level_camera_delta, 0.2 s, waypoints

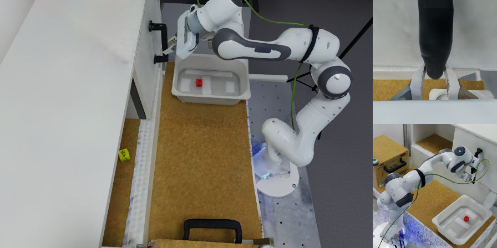R -65 739 724, -71 70 3, 4 0 100, 31. Camera 1139, 2 89 45, 100 -2 0

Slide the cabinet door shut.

R497497504500501500469
